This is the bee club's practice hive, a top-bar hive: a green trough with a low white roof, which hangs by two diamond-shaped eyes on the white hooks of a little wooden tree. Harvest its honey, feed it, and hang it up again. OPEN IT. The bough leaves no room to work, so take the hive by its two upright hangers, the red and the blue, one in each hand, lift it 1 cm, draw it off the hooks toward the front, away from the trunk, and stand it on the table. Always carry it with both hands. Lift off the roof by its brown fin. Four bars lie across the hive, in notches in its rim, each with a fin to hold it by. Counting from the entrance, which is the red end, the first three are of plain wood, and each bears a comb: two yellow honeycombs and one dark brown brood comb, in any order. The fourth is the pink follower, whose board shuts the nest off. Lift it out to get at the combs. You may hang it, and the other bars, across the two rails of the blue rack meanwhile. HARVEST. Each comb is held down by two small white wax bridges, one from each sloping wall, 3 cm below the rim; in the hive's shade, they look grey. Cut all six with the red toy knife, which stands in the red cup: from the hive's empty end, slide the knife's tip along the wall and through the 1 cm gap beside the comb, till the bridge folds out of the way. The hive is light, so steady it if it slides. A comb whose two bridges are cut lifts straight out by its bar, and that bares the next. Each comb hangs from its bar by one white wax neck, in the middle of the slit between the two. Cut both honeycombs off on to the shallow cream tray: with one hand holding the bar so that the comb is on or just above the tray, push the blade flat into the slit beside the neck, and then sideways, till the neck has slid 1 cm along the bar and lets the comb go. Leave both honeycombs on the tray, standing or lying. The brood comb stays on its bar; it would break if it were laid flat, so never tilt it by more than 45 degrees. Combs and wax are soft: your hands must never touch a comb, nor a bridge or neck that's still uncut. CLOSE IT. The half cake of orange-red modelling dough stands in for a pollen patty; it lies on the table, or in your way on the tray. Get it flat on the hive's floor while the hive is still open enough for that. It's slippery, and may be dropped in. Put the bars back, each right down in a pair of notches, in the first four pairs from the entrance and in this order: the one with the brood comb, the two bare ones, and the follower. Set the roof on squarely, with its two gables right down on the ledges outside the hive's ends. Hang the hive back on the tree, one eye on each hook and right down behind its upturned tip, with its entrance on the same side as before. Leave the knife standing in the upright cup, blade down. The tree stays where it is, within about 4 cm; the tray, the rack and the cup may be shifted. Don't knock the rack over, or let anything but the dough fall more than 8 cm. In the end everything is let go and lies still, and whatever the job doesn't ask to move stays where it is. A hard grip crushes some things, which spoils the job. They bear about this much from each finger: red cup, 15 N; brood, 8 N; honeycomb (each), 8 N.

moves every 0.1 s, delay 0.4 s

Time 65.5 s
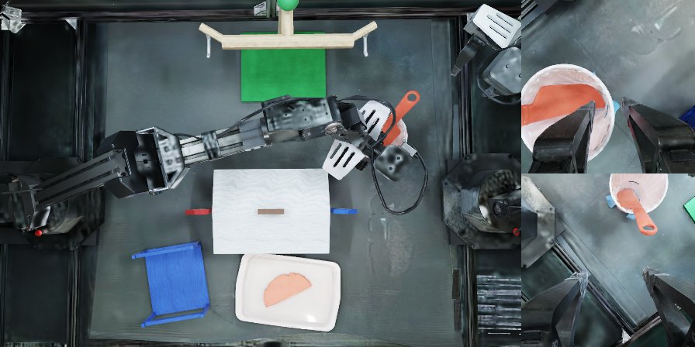C586 R586669296477592468420501560053 L553700269549584477441512420026

L496489501
L493478501
L490463504
L490452506
L494460505
L486464498500496498500
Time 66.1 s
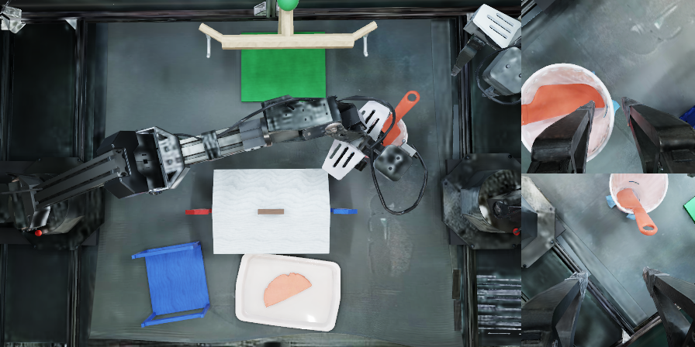C586 R586669296477592468420501560053 L552700269548584476441511420026

L476468490500492500500
L473468486500491500500
R497501500 L470479479500490501505
R495503500 L468489473499489502505
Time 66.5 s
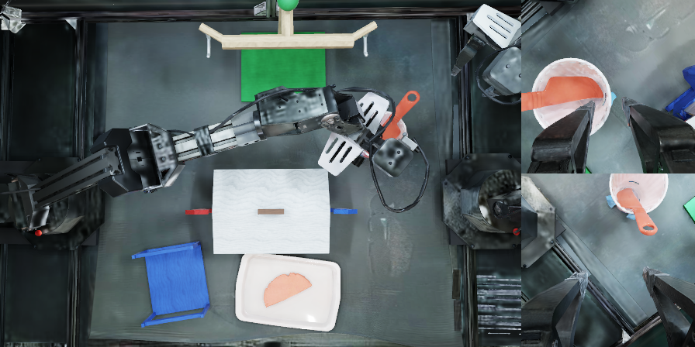C586 R586669296477592468420501560053 L548691270548585476442510419026

R493504501500499501500 L466493471499488502500
R494503500 L476495478500492502500
R491505500 L476495479500492502500
R487507500 L471498479499490503500
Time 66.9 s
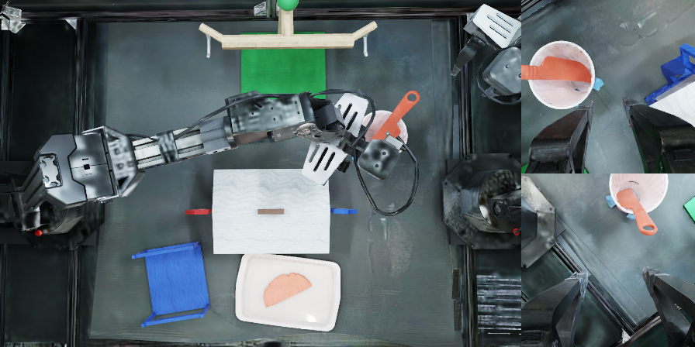C586 R585669296477592468420501560053 L539684267549585482453508412029

R484508500500498501500 L467496476499488502500
R489506500 L476498480500493502500
R488507500 L476498479500493502505
R485508500 L471499479499490503505
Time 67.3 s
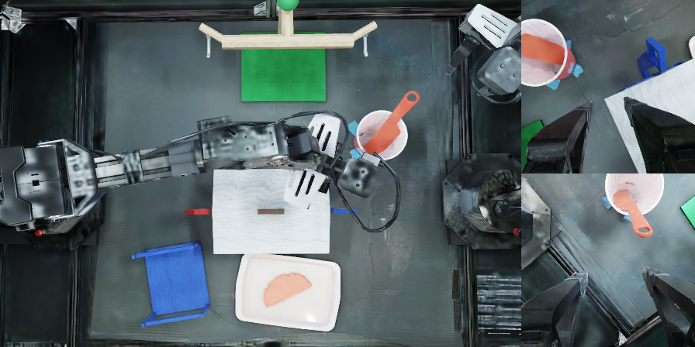C586 R583670296476592468420500560053 L529682260549586486465505406030

R483509500500499501500 L468498477499489503500
R487507499 L476500480500493502500
R489506500 L480501484500494502500
R489506500499500501500 L482502487500494502500
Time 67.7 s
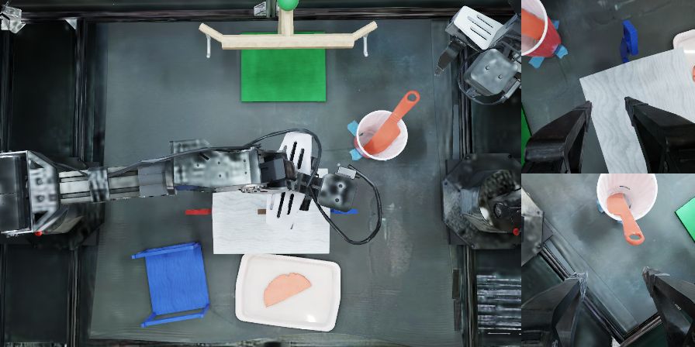C586 R578672297476592468419499558053 L518681253547588492480501402035

R489505499 L483502488501494502500
R491504499500499501500 L485502487501496502500
R492504499 L488503489501497502500
R493504500 L490503492
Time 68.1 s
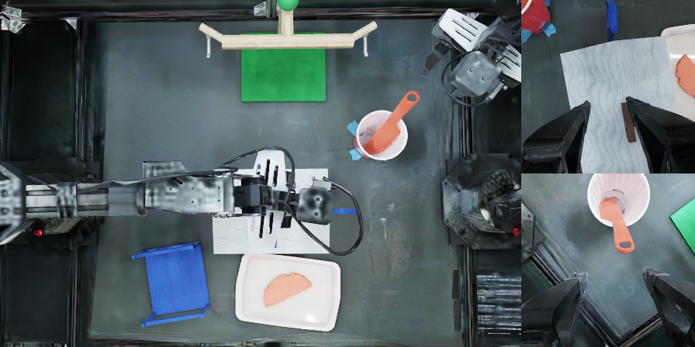C586 R574674297475591468418498557053 L510680247546588495491499400035

R494503499 L491504493501498502500
R495503499 L492503494
R495502499 L492504492500498502500
R495503499 L492503493
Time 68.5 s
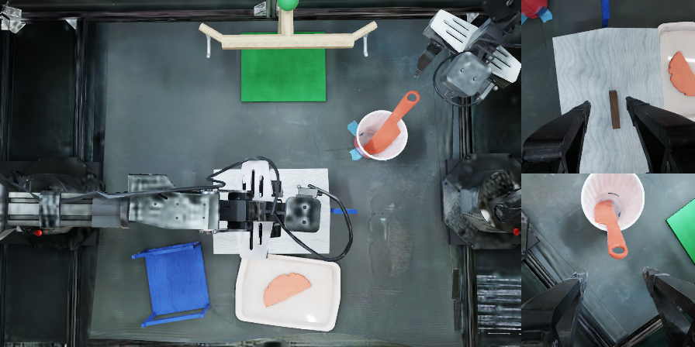C586 R572675297475591468418497557053 L506680243546589497496498400035

R496502499 L494504494
R497501498 L496504496
R497500499 L498504497
R498501499 L498504497
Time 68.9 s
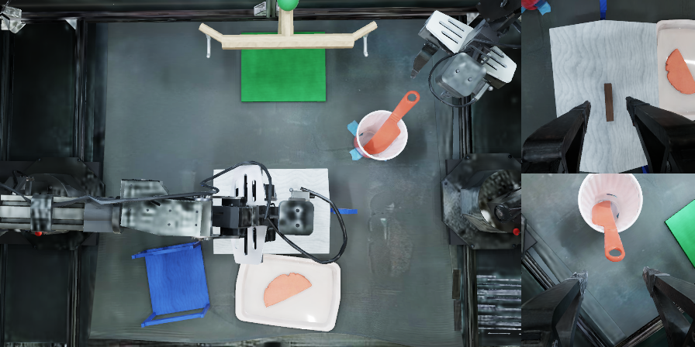C586 R571676297475591468418497557053 L504679242545589498499498400035

R497500499 L499505497
R498500499 L499504498
L499504499
L500503500
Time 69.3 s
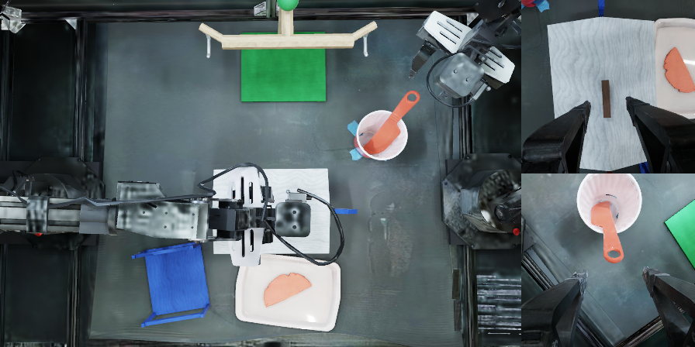C586 R571676297475591468418497557053 L503679241545589498500498400035

L500502500
L500502500
hold
L500502500
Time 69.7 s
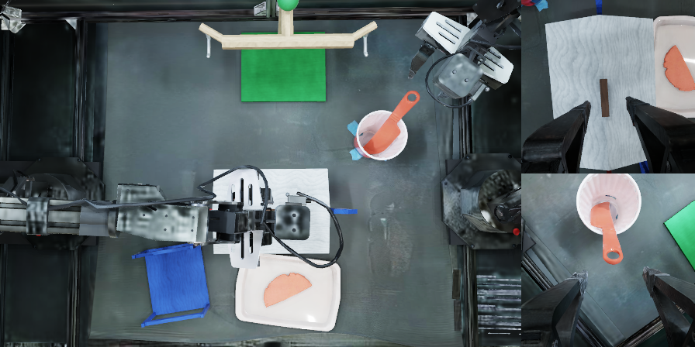C586 R570676297475591468418497557053 L503680241545589498499498400035

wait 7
R497511497499500501500 L500507500500499501500
R495521493 L501514501
R493527491 L502518501
R492528490 L502519502
R492526491 L502517503
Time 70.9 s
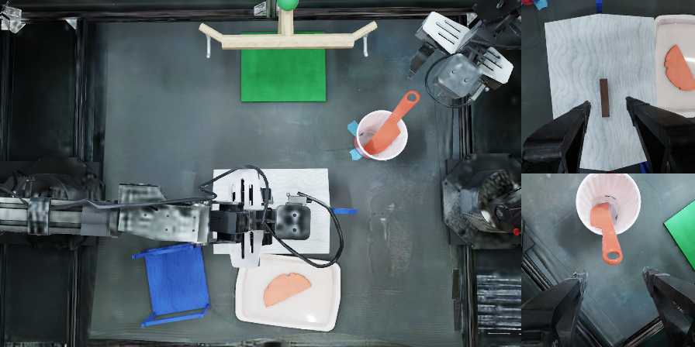C586 R570677297475591468418497557053 L502681241544590498499498400035

R493525492 L502516502
R493523492 L501515503
R493524492 L501516502
R495515495 L501510502
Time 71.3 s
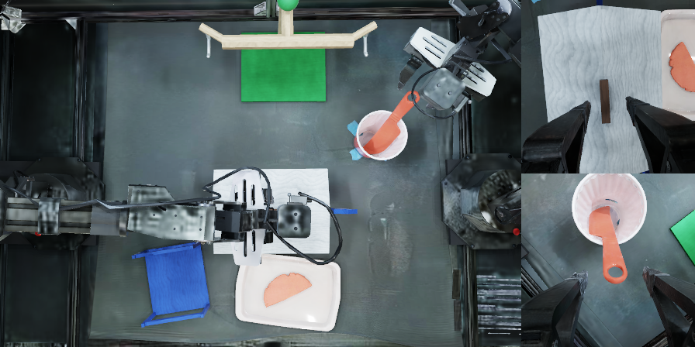C586 R568686294474591467418497557053 L503687241543590498500498400035

R498507498 L501504502
L501501502
L500500503
L500500502
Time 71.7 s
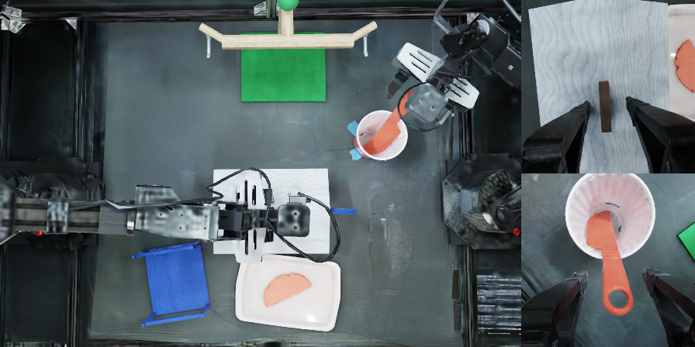C586 R565694291474591467418497557053 L503693241543590498499498400035

L500500502
R500500500500499501460 L501499502500499500465
R501501500499500500460 L501499502500499500465
R500500501500500500460 L501499502500499500479
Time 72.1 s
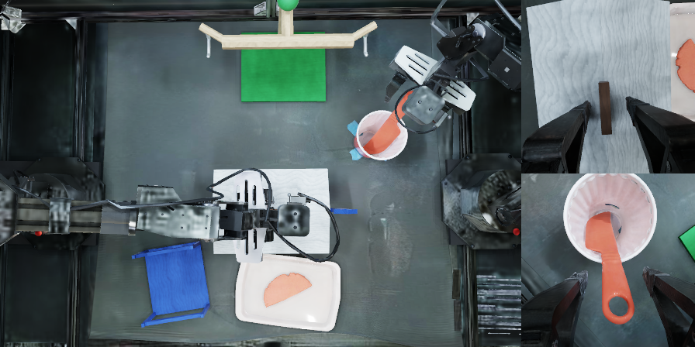C586 R565695291474591467418497557053 L503693241543590498499498400035

R500500500500500500479 L501499501500500500491
R501500500500500500480 L501498500500500499491
R501500501500500500480 L501499500500500500491
R499486500 L502495500
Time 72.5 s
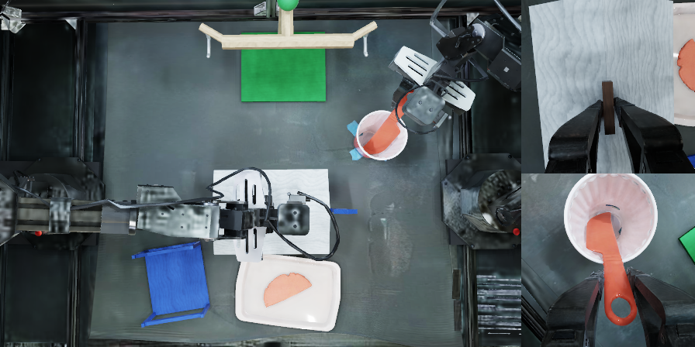C586 R565695291474591467417497556021 L503693241543590499500499400010

R497472499 L505490500
R495455501 L505479500
R493444501 L505470500
R492440500 L504457500
R492439498 L503445501
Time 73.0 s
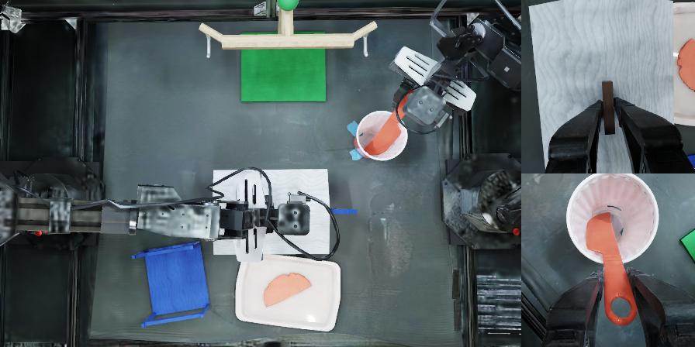C586 R565693290474590465417498556021 L503693241542591499500498400010

R493443499 L503441501500500497491
R494446499 L502444501500500497491
R495464499 L502461501500501497491
R496481499 L501476500500501497491
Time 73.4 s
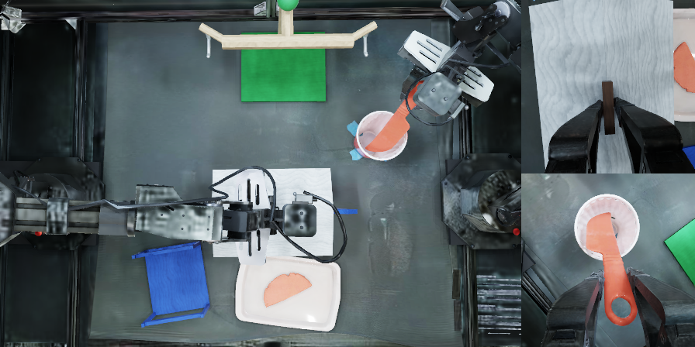C586 R563673290474590465418499557021 L504682241541591499501498400010

R497492500 L501487501
R497494500 L501489501
R497494500 L501489501500501497491
R497494500 L501490501
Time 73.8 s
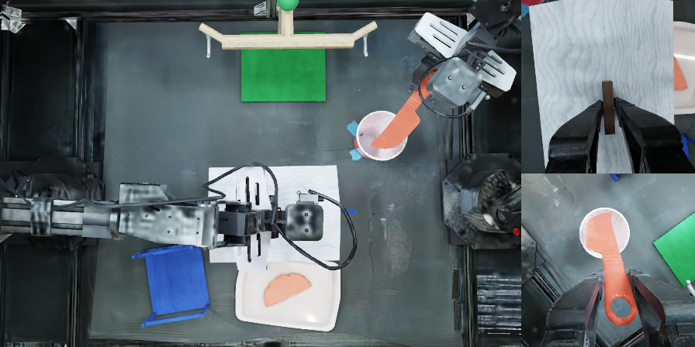C586 R562662290475590466417499556021 L504671241541591498501498400010

R498495500 L501491500
R498497500 L501494500
L500497500
hold
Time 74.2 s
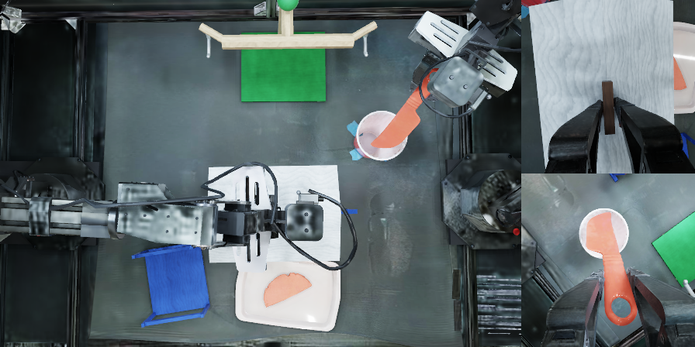C586 R562661290475591466417498556021 L504670241542591498501498400010

hold
hold
hold
R501498487506498503490 L494499514501497500491
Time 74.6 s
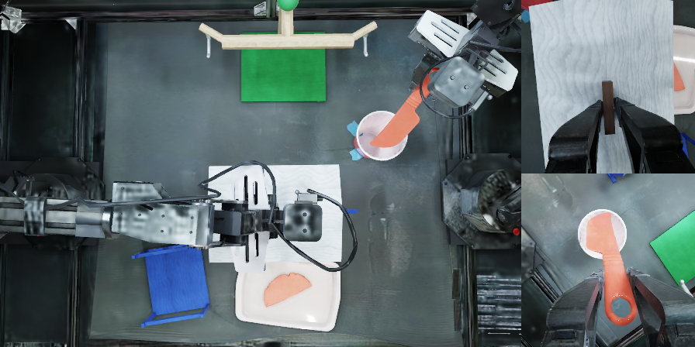C586 R562660290474591466417497556021 L504668241543590498500498400010

R502496473512495505490 L487497527501494500491
R502499473510495504490 L487498527500494501491
R503501474510494503490 L485501530500493501491
R504503473511495503490 L482503531500492502491
R503502472511494503490 L481504532500492502491
R503502471511494503490 L478507533500491502491
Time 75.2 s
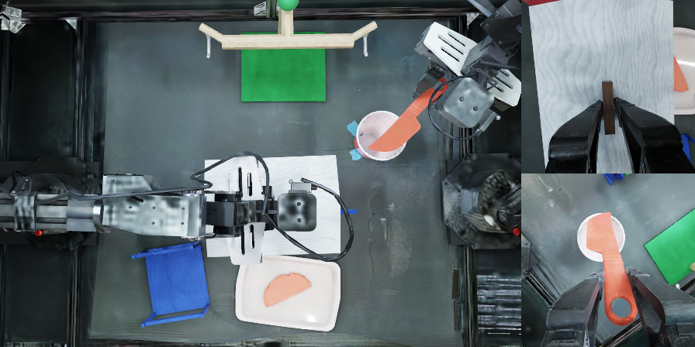C586 R561657283470592475416486552021 L502665248545589501505498400010

R504503471512494503490 L475510532499491502491
R502503473511495503490 L475511530500492502491
R502503473511494503490 L474515527500492501491
R503504472512494503490 L471520524499491502491
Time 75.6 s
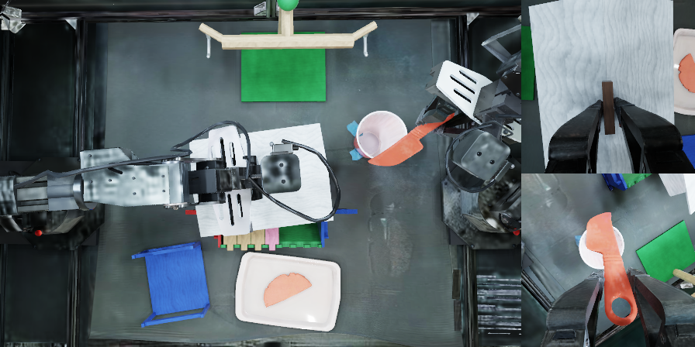C586 R562656273465593486414474544021 L496664259545589505514498401010

R502504474512494503490 L472521522499492502491
R501504474513494503490 L470526519499492502491
R501503474514494503490 L469529515499492502491
R501504475513493503490 L470531512499492503491
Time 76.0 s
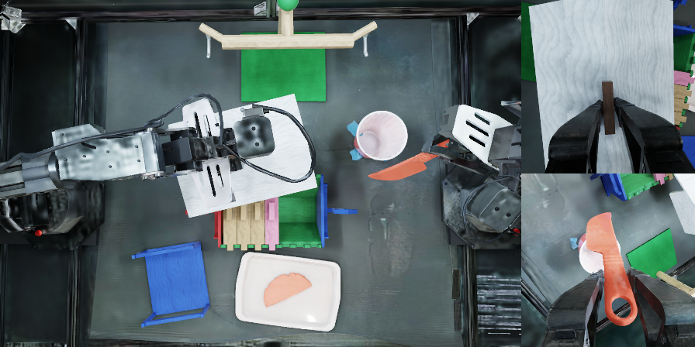C586 R564654263459591497414462533021 L487667269544589510524498403010

R500504475514493503490 L470532509499492502491
R500505475515494503490 L469535507499492502491
R499505474515493503490 L470535506499493502491
R499505474516493503490 L469537505499493503491
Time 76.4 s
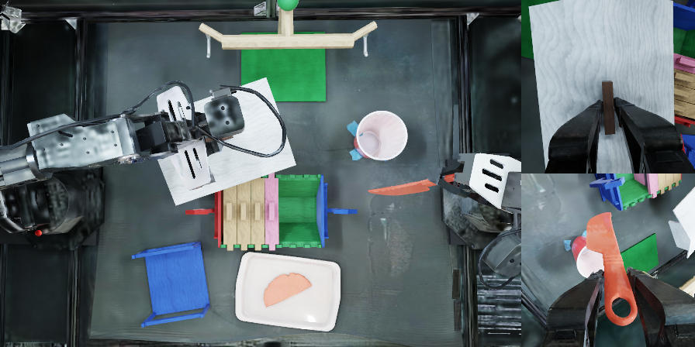C586 R565653254453588506415453523021 L479672274544589513532498405010

R498507476517495504490 L468538504499493503491
R497508475517494504490 L470537503499494503491
R497510473518494504490 L471539503499494503491
R497511471519494505490 L471541502498494503491
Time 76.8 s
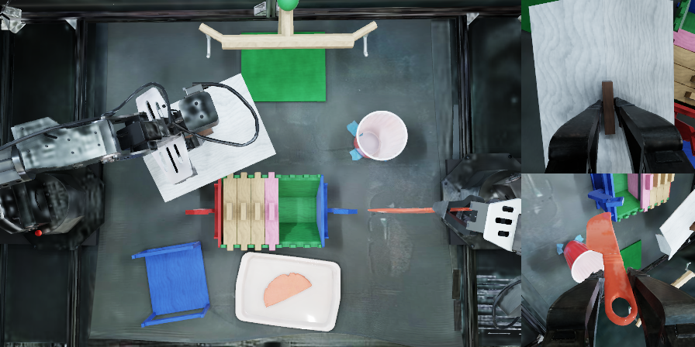C586 R566652243446583514417445510021 L468682277543589517541498409010

R498511474518494505490 L475538501498495503491
R498513472518494506490 L481539501498496503491
R497515473517495506490 L486540500499497503491
R498515473517495506490 L489538499499498504491
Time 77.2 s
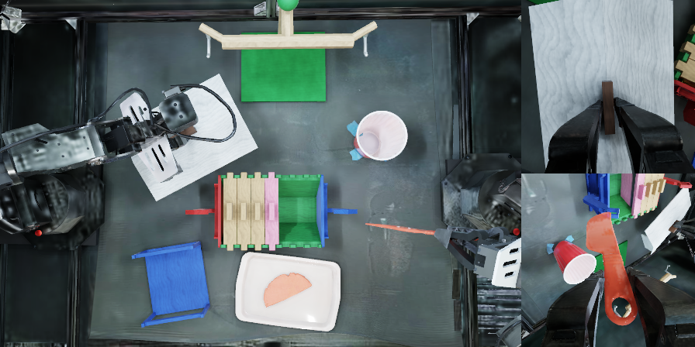C586 R566654232440577523420440495021 L459692279542589520546498411010

R498513479514495505490 L491531498498499504491
R497511483512496505490 L493525498498499504491
R497510487510497504490 L493521497498499504491
R497509490509498504490 L493519497498499504491
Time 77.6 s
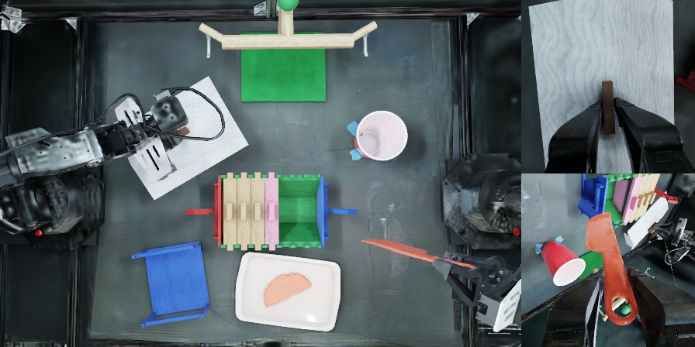C586 R567658223435570529424437482021 L455700280542588522549498413010

R497508493508498504490 L493517497498499504491
R497507494507498503490 L494517497498499504491
R498506495507498503490 L493517497498499504491
R497505494507498503490 L493516497498499504491
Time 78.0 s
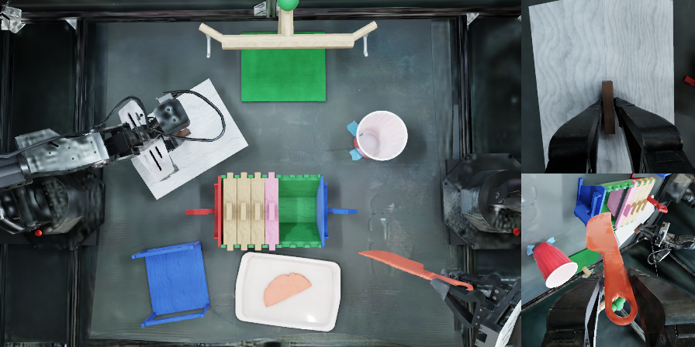C586 R567661217431564533428437472021 L455705280542588522550498413010

R497506493507498503490 L493516496498500504491
R497504496505499503490 L493515497498500504491
R497503499504499503490 L493514496498500504491
R497501500503499502490 L493513497498499504491
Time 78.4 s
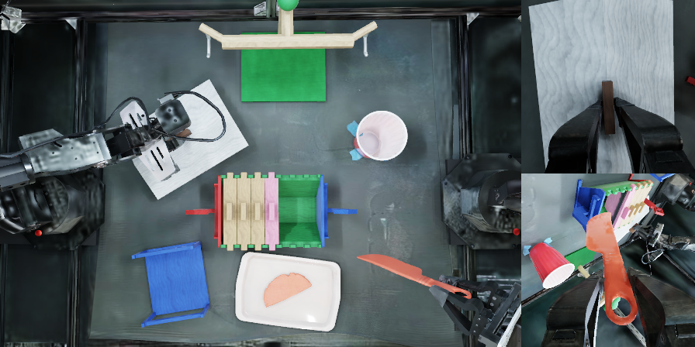C586 R567663214429562534429437468021 L455706280542588522550498413010

R497501501504499502490 L492513497498499504491
R497501501504499502490 L493512497498500504491
R497501501503499502490 L495509497
R498501501 L496506498
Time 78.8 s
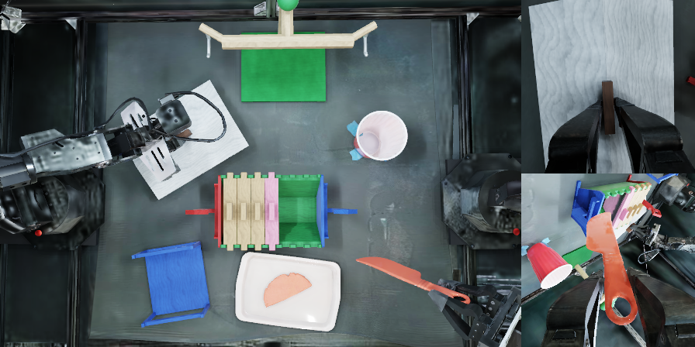C586 R567664212428560535430437466021 L455707280542588522550498413010

L497503499
L499502500
hold
hold
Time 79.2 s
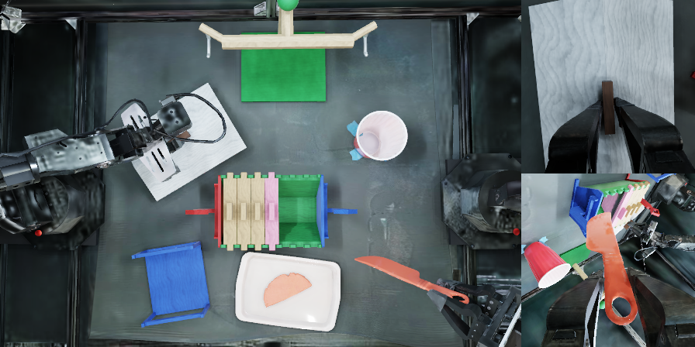C586 R567664213427558536431437464021 L454710279539590520550498414010

hold
hold
L500499500501500500540
L500499500501500500540
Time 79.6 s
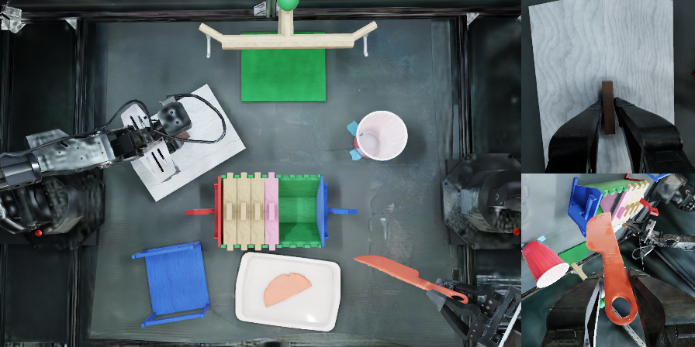C586 R566664213427558536432437464021 L453711279539590520550498414010

L501499499500500499531
L500500499500500499512
hold
hold
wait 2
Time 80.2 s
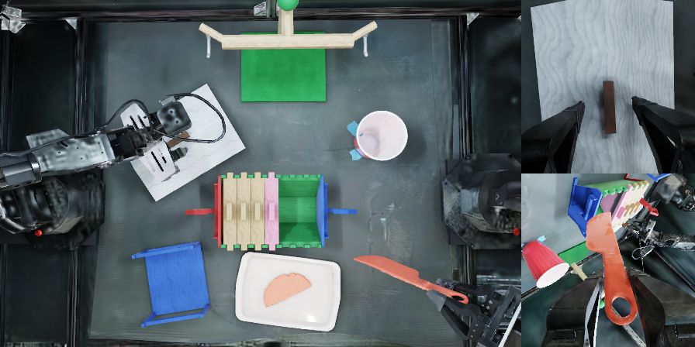C586 R566664213427558536432437464021 L453710279539590521551498414049

L503483498
L505467496500502500500
L521458486500506499500
L535460477500510499500
L540468472500511499500
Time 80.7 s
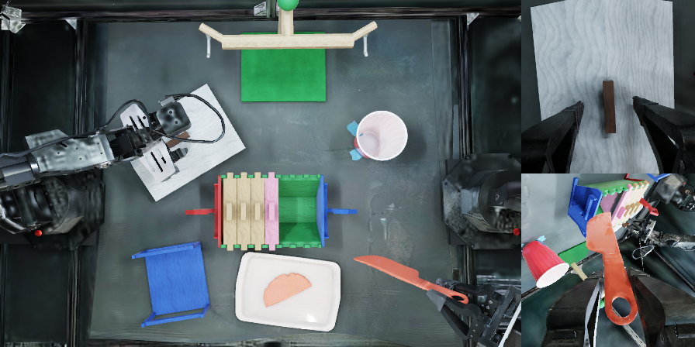C586 R566664213427558536432437464021 L453710279538590521551498414049

L539476473500510499500
L536481477500509499500
L536483477500509500500
L537484476500510499500
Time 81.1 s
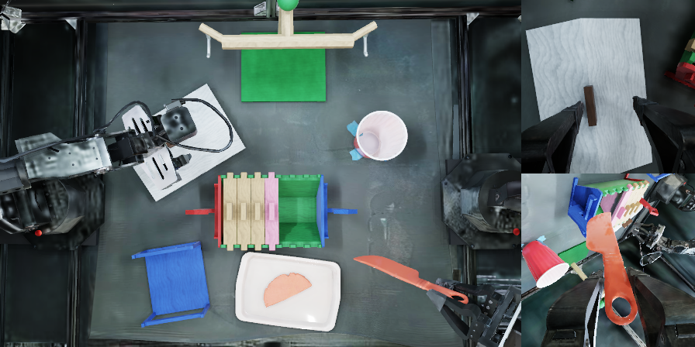C586 R566664213427558536432437464021 L461698272540590517542498409049

L536485475500510499500
L536487475500510499500
L537489474501510499500
L537490474501510499500
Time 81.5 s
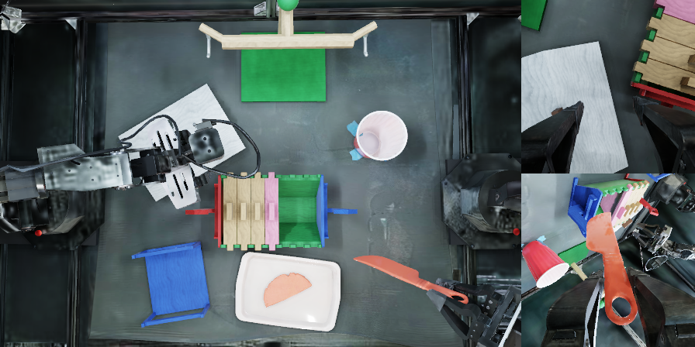C586 R566664213427558536432437464021 L471693265541590512533498406049

L538491473500511498500
L537492475500511498500
L533493478500509498500
L526493482500507498500
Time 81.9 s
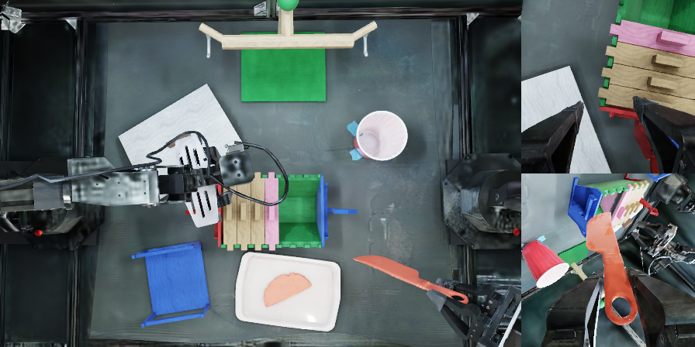C586 R566664213427558536432437464021 L484691255541591507521498402049

L521495485500506499500
L519497487500505499500
L517497489500504498500
L515496490500504498500
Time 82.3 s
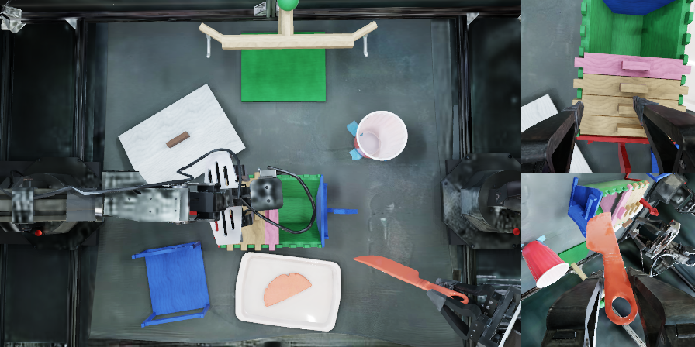C586 R566664213427558536432437464021 L494691248542591503510499401049

L514495491500504498500
L513494492500503498500
L512495492500503498500
L511494492500503498500
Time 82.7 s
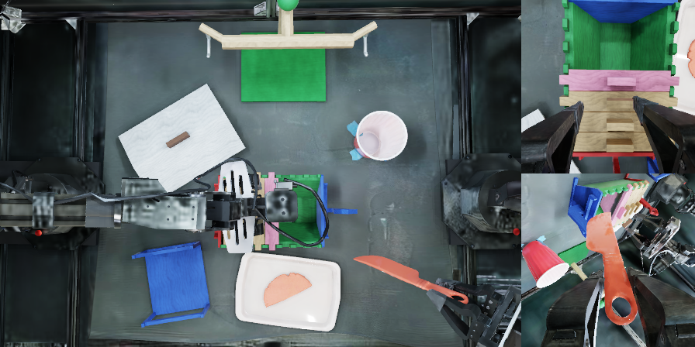C586 R566664213427558536432437464021 L498692245541591501505499400049

L512494493500503498500
L510493494500502497500
L507493496
L506491498
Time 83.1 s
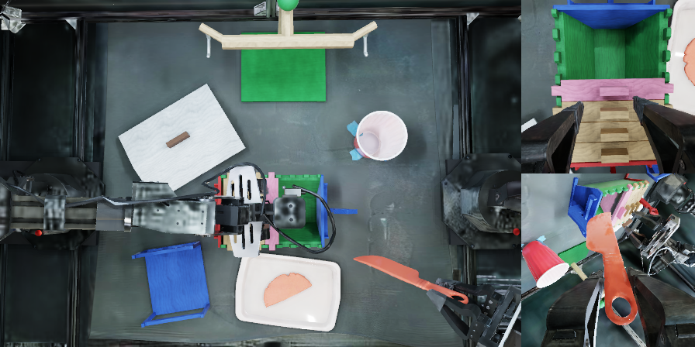C586 R566664213427558536432437464021 L501693243541591500503499400049

L505492498
L505492498
L505492499
L504493498
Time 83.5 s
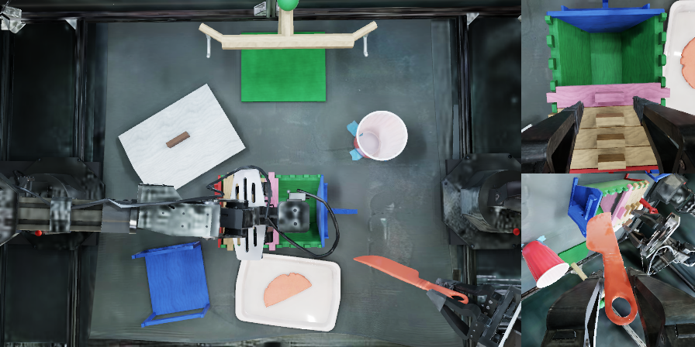C586 R566664213427558536432437464021 L502693242542591500501499400049

L503494498
L501497499
L501497500
hold
L500497500
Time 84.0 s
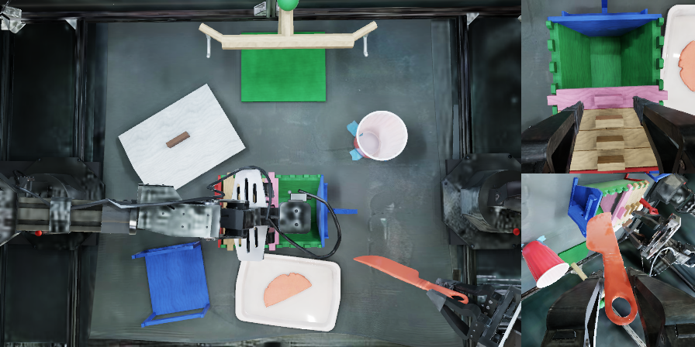C586 R566664213427558536432437464021 L503692242543590499501499400049

hold
hold
hold
hold
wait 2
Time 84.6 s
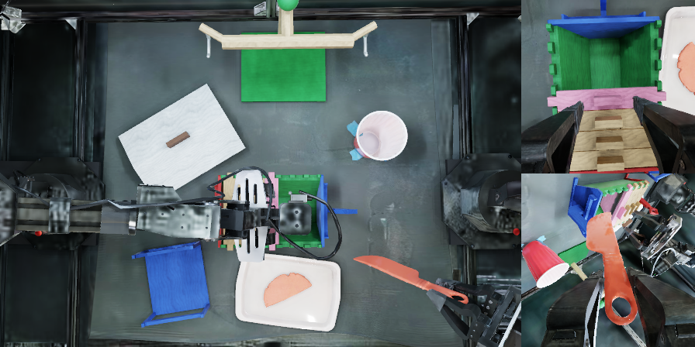C586 R566664213427558536432437464021 L504691242543590499501499400049

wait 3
L500510499
L500519500499501501500
L499527500
L496533501
L495527502
L496517502
L495513502
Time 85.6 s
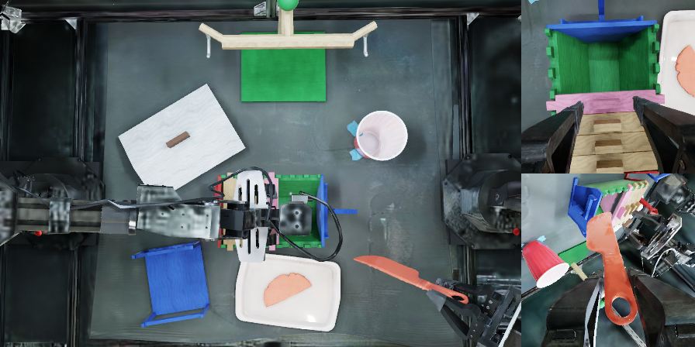C586 R566664213427558536432437464021 L505692241545589498500498400049

L496511502
L496511502
L496510502
L496509502500500502460
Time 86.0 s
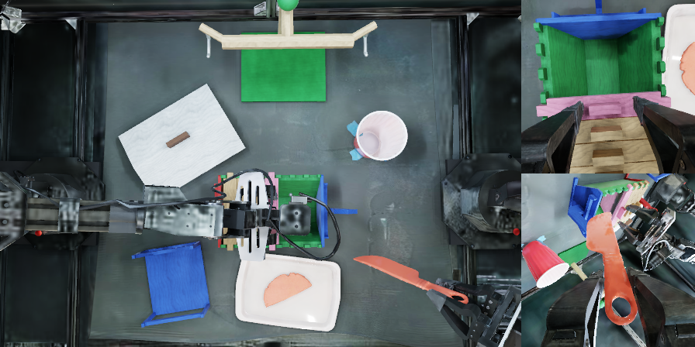C586 R566664213427558536432437464021 L505697241545589498499498400049

L498505502500500501460
L499503501500500500464
L499502500500500500467
L499502500500500500468
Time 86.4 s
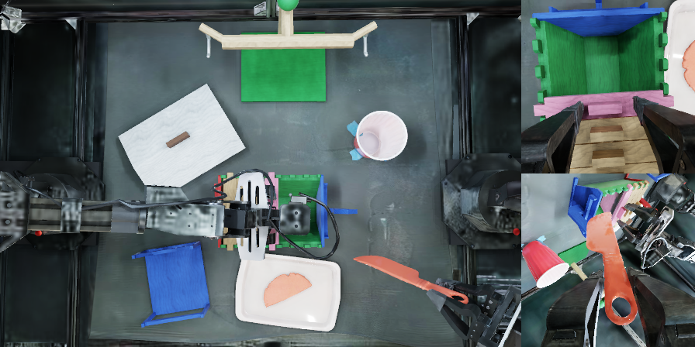C586 R566664213427558536432437464021 L504699241544590498499498400036

L499502500500500501468
L501500500
L503496500
L504486500
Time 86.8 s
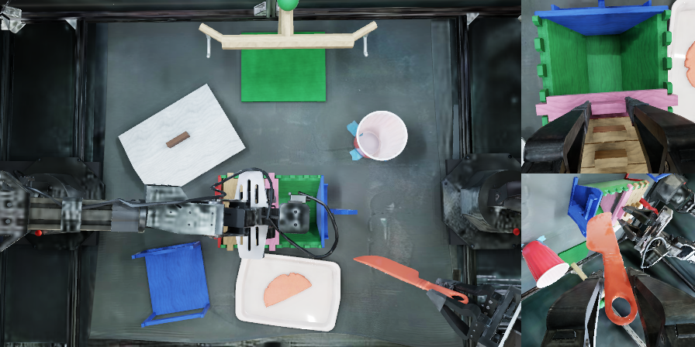C586 R566664213427558536432437464021 L504699241544590498499498400033

L505476500
L506457500
L505441499
L496433493500499496490
L486435486499498496490
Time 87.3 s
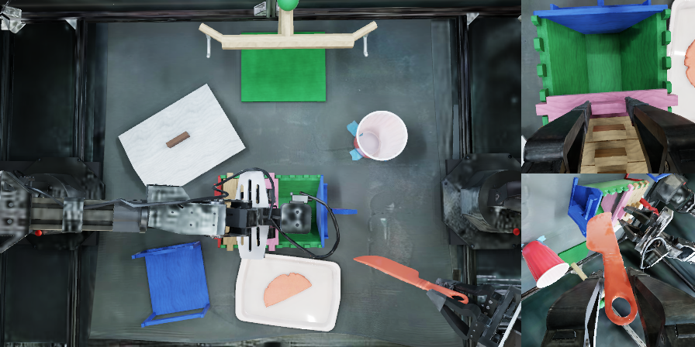C586 R566664213427558536432437464021 L504698241542591498499498400033

L478452478499498497490
L473467472500498497490
L470479471
L467486472500499498490
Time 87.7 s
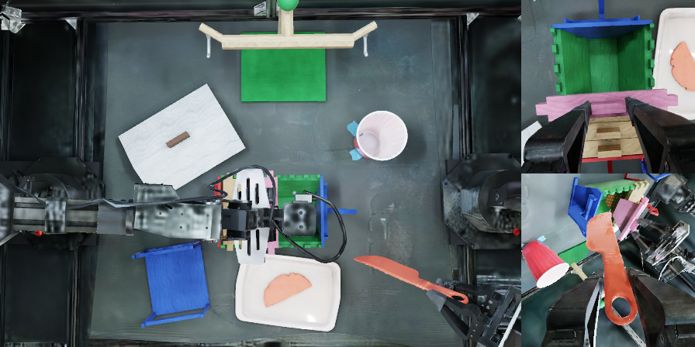C586 R566664213427558536432437464021 L502681240541591498501498400033

L466491473500498499490
L466492473500497499490
L466496473
L466499473501498499490
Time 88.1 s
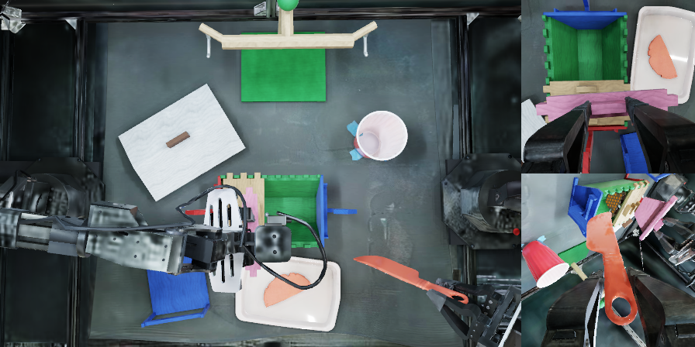C586 R566664213427558536432437464021 L492673231543590499504497400033

L467500474
L467503474501498499490
L467505475501498500490
L470506478
